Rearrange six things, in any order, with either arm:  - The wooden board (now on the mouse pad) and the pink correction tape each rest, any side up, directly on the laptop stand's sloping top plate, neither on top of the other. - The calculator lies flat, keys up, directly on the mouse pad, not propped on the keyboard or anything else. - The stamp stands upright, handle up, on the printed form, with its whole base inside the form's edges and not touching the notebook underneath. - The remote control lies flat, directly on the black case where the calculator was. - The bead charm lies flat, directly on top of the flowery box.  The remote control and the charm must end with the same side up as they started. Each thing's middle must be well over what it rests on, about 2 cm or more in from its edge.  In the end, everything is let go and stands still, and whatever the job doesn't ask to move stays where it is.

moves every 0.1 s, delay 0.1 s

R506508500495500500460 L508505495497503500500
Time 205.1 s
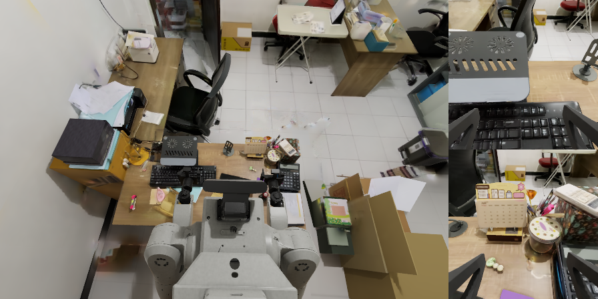C563 R574790362503536593600499497089e564779203 L451795364504540592600499496089e451779205

R512515501491501500460 L514509489494506500500
R522526502484501501460 L527518480488511500500
R528534503479501501460 L535524473484515500500
R528532504480502500462 L541527468482517500500
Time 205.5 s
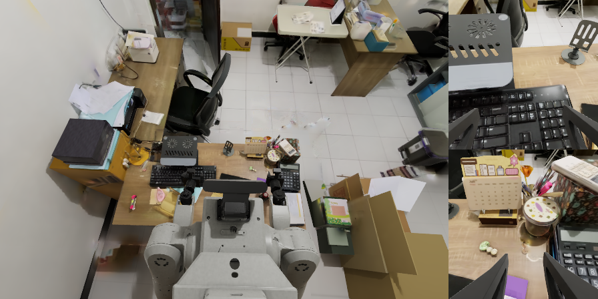C563 R579800360504553585600499496030e566781206 L459801359514551585599498485089e448779204

R524527505483501501479 L541528467482518501500
R517519505488501501500 L537525471484516501500
R513514504491500501500 L533522475486514500500
R509508503494500501500e515502511 L525516482489511500500
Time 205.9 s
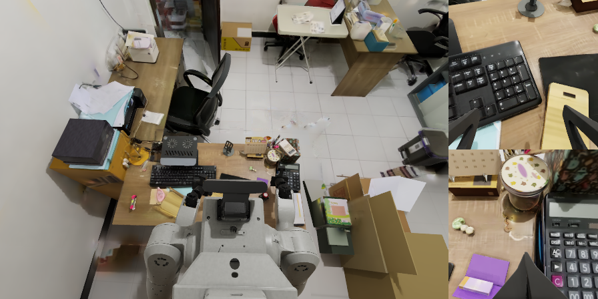C563 R588811360504572570600499494000e573784215 L476813345532570564593492463089e438777204

R507505503496500500500e529498506 L519513486491509500500
R507503503497500499500 L514510489493507500500
R505503502496499499500 L512509491495505500500
R506500502 L510506493496504500500
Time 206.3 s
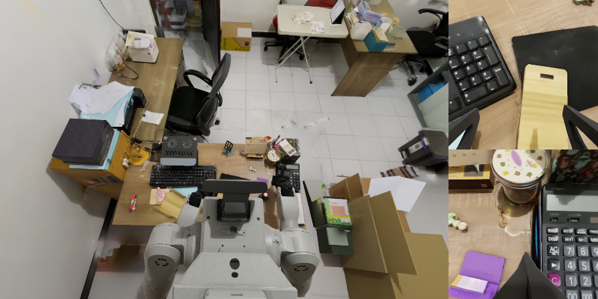C563 R590814360504576565600500493000e583783217 L485818339538577551588487453089e432778208

R504498502 L507504494497503500500e483500508
R501498503 L505503496497503500500
R498499502e514496501 L504504496496504501500
R498499502e519494501 L505507494494506502500e427489544
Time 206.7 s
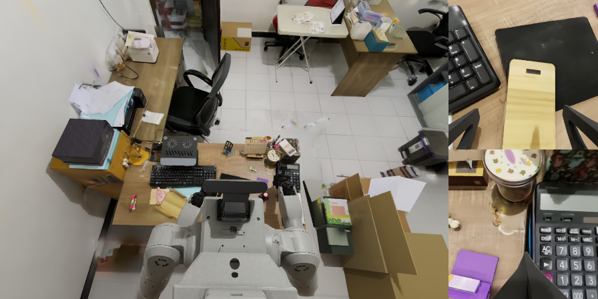C563 R592814360505578563600499493000e592781218 L489820336541579545585483451089e424777212

R501498502 L509509492493508501500e432489549
R505498502 L506508493495506501500e453491537
L499505498497503502500e472494522
R497501500 L495500503
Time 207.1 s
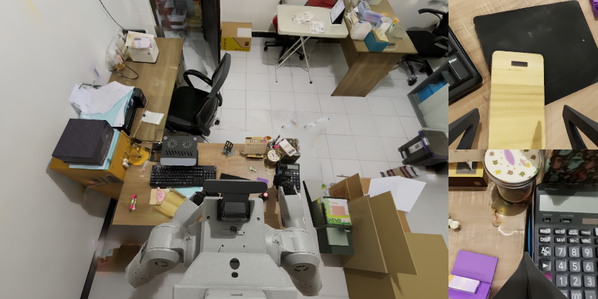C563 R592814360505577563600498494000e596780218 L493823332543583536582481446089e407775224

L498497504
L501498500
L502498499
L501498499
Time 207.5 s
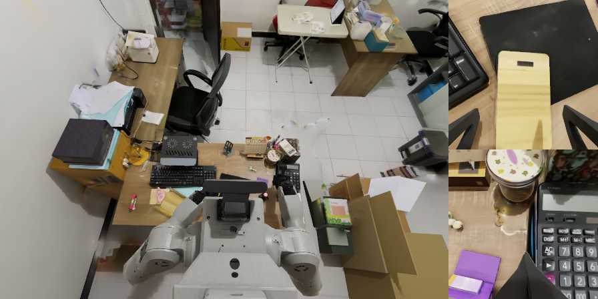C563 R591814360505577563600499494000e596780218 L491823334542583537582482446089e404774226

hold
hold
hold
hold
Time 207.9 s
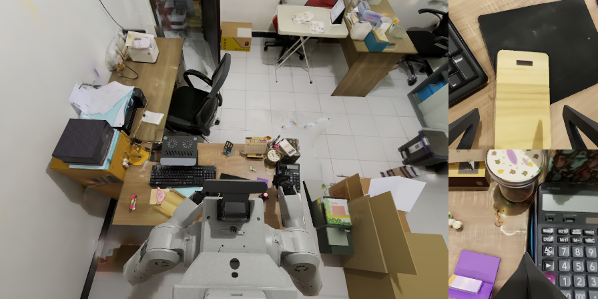C563 R592814360505577563600499494000e596779218 L492823333542583536582482446089e404775226

hold
R499508495 L503509500
R498517491 L505518501
R499526490 L505523501e491499512
R500532490e517491494 L504522502e488498515
R505525493e523489496 L497517505
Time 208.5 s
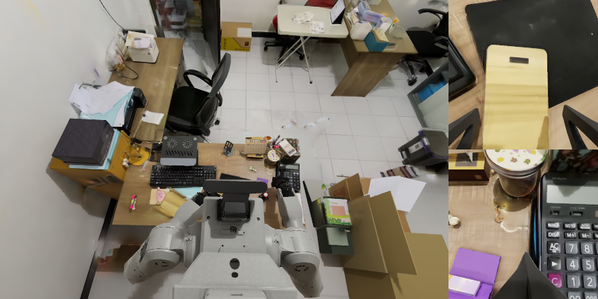C563 R590820359504577564600500493000e597778216 L495830332544583535582480446089e404775227

R512517493 L493514508
R519508493 L500507502
R515504491 L504502498e490497509
R506493493e518490495 L507501496e488496511
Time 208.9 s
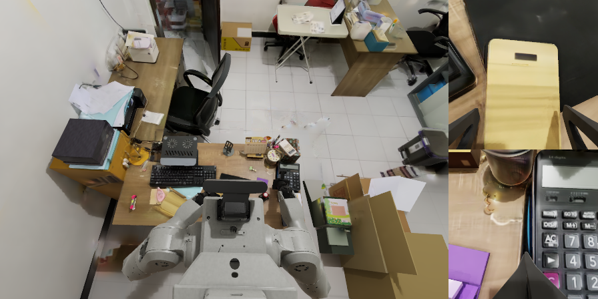C563 R594826357504577564600499494000e604775215 L494835333542583536583482447089e402774230

R500483497e518491499 L505500498501501501500
R507470498500499503540 L501500503504500504500
R511463495500498507540 L504501500506500507500
R524470490498497516538e537474491 L507502497505501507500e498501508
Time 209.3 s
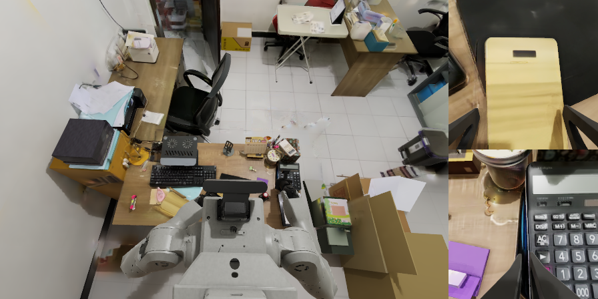C563 R597818356501577564600503494020e611771214 L496836331539584538583487446089e400774233

R529483485495495525518e550463492 L507502498505500507500e497501511
R539488484494494529505e555457493 L502500503505500506500
R549491485494496526500e552455496 L499500505505500506500
R543497484494496526500 L499502503503500503500
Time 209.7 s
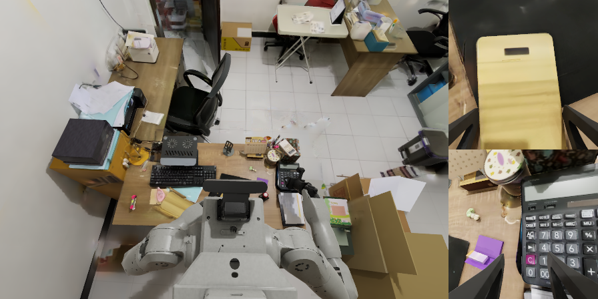C563 R607808353470573561592539499047e625760212 L498836329531584543583498445089e401774235

R536501484494495526500 L499502503e493498511
R537505485494496526500e539461512 L498502502500500501460e490497514
R537506486494496526500e542457519 L497500503500501501460
R540504486495495527500e542457527 L497500503500500500460
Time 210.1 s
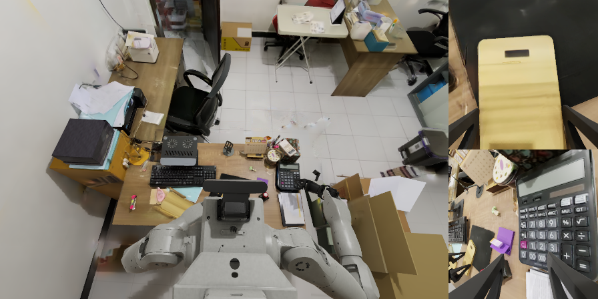C563 R620807348441559555571570501047e639748214 L499837330530584545583500444087e399774237

R544501489495495529500e537463535 L498500502500500500460
R544505490495496526500e530471540 L499501501500500500460e491496512
R539506494495497524500e521482542 Le489496515
R533507500497498519500 L497492503
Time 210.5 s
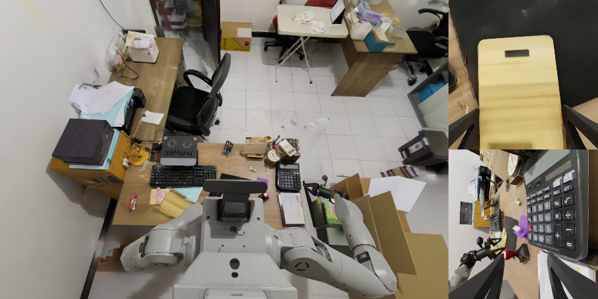C563 R630809341419535547540592500047e650737224 L499837330530584545583500445087e398774239

R528507503499498517500 L498484502
R520510502499498516500e498512536 L501475499
R516515501498498516500e496515537 L504469497e489494510
R514517501498498514500e493517536 L503480497e486493515
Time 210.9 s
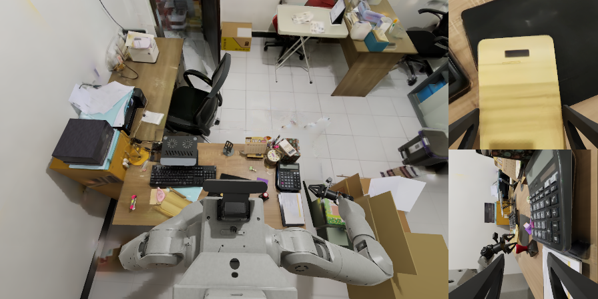C563 R638812340413519545521598499047e652738235 L498830331529584545583500445087e396772241

R514518504499498512500e490520536 L500491501
R511520506500499510500e487522535 L498498502
R507522506500499509500e484524535 Le490494514
R503523505499499507500e484523531 Le489494517
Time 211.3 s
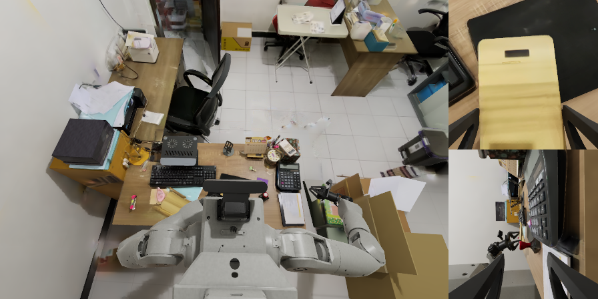C563 R642818339411510544510600498047e650742244 L498826330530584545583500444087e393771245

R501521505500499506500e485520527
R499516507501500503500e488515522 L497498505
R499512508
R498509505 L502501497e492495514
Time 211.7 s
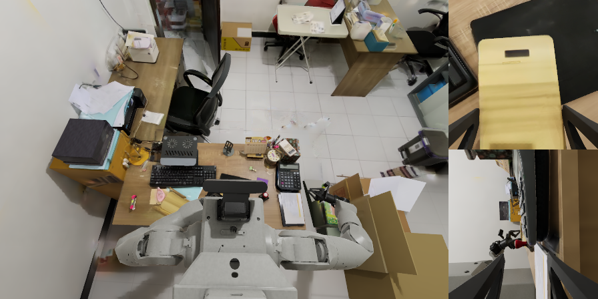C563 R642826339410505543504600497047e646748252 L498826331529584546583501445087e391769248

R497508503 L501501498e491494516
R496506500 L497499503
R495504499e500500504 L497498505
R497502499e501498503 L502501497
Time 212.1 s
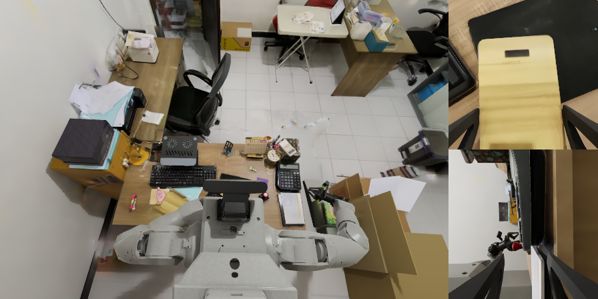C563 R642828340410505543504600498047e644751254 L498826331529584546583501445087e389768251

L503502495
R501497503 L501501498
R500498502
hold
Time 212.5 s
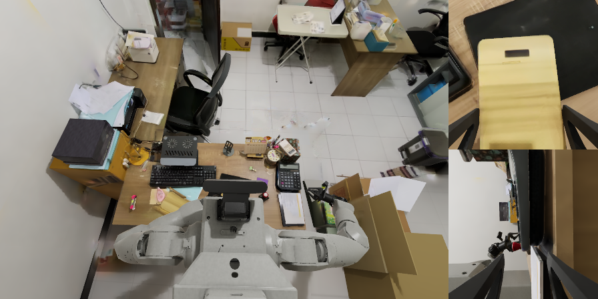C563 R642828341410504544504600498047e644750255 L499827330530584545583500444087e389768251

hold
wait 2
R492500502 L493494506
R484499505 L486488513501500500490
R477498506 L473477527503500501490
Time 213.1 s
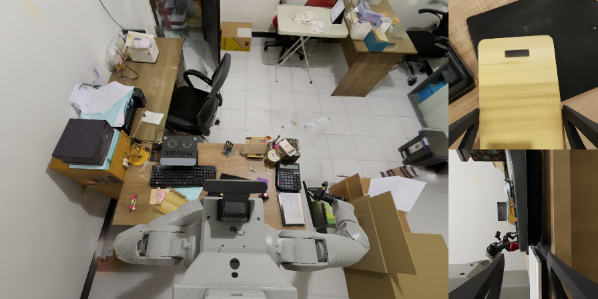C563 R640829341410506543505600498047e645750255 L497826331530584544583500445087e387767252

R475499505 L464469535504500501490
R477500505 L458466541504500501490e465466526
R479500505e503496500 L455468542503500501490e463461528
R481500506e504495503 L452471546504501501490
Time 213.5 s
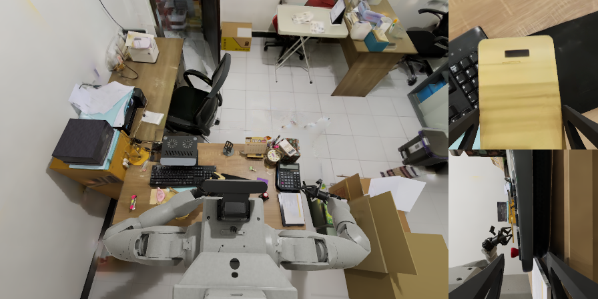C563 R631828345410505543504600498047e645750252 L484815345530583547584502445087e378758259

R484499507 L449472549505500501490
R493495509501500500460 L449479548504500501490
R498495505501500501460 L449486545503500501490
R500498502500500500469 L449487547503499502490
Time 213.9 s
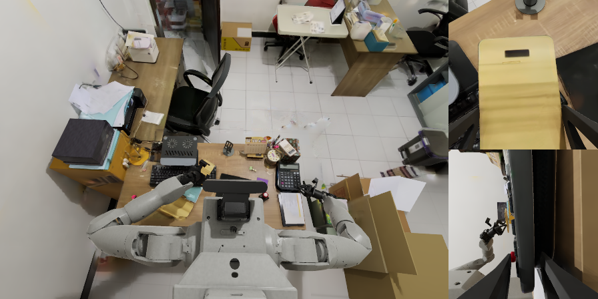C563 R626828346410505543504600497024e646749253 L466805363531580551583503444087e367744267

R501501501500500499486 L448487548504499502490
R501502501500500499486 L449486550504499501490e488475514
R501501501500501499486e505494505 L449487549504500501490
Re505492506 L453490545504500501490
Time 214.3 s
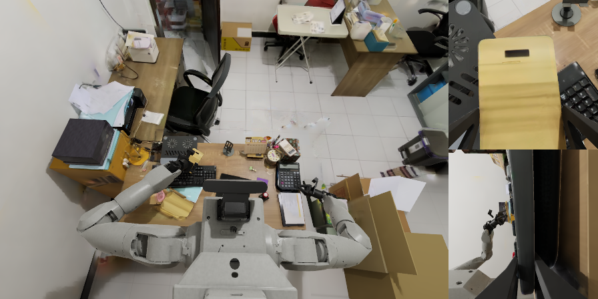C563 R626828347410503543503600497015e646749253 L447801382531578554583505445087e362735271

R502500501 L460494539504499501490
R501494499 L478508523
R499489495 L493519511
R501478489 L504520503
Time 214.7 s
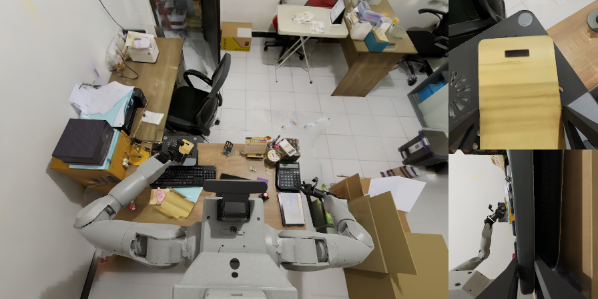C563 R626827347410506543505600497015e648745253 L432800396528576558584510447087e361732275

R500466486 L507519499
R501461486500500503490 L503509500
R503462487501501503490 L501502501
R502476493501501503490 L500499501500500500514
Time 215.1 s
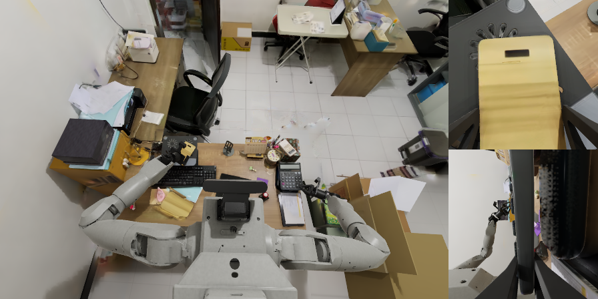C563 R625817343410508542507600496015e655735248 L435807395530577557584508446087e363735275

R500488496500501503490e507486502
R498497498500501503490e503495503
R499496500501501503490
R499492503502502504490
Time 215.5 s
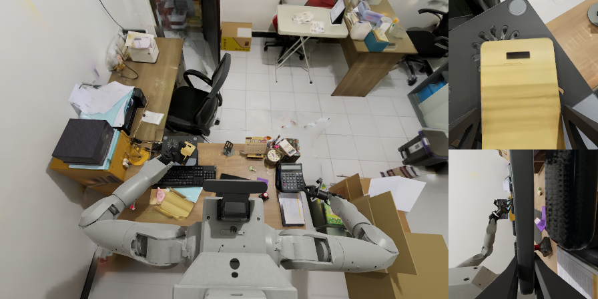C563 R625814341409509541508600495015e658729247 L435806396530576557584508446089e363735275

R500492504502502504490
R500496501
hold
R501498500
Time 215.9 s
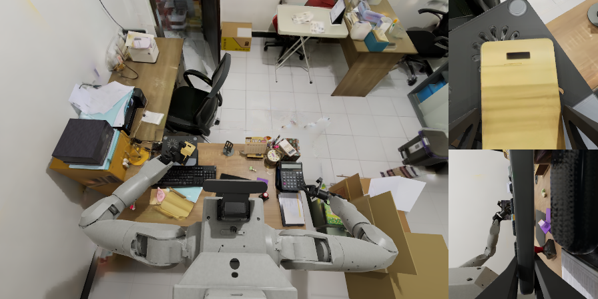C563 R625813341410506542505600496015e658729247 L435806396530576557584508446089e363735275

hold
hold
hold
hold
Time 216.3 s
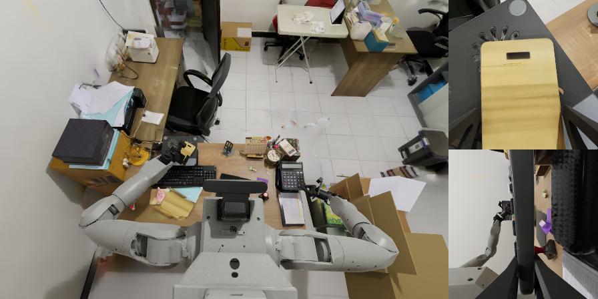C563 R625812341410506543505600497015e658728247 L435806396530576557584508446089e363735275

hold
R493495493500501499490 L500493499
R487490486500502498490 L500486498
R476487474499503497490 L497477493
R468489468497503494490 L494471488
R453492466497504494490 L485482475496493500500
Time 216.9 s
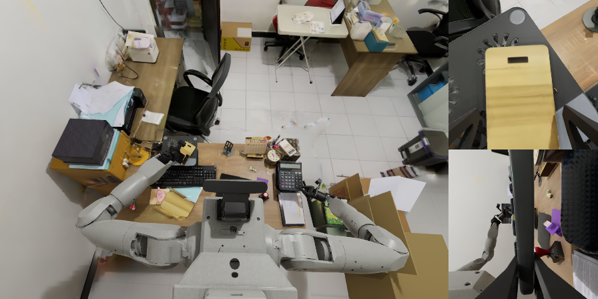C563 R618808338412508547508600498015e662719245 L435800395530576557584508446089e361732274

R443495468497504494490 L478497464491486500500
R437498470497504495490 L476507453488483499500
R433500471498504495490 L476510447487483499500
R433500475498505495490 L473508448487482499479
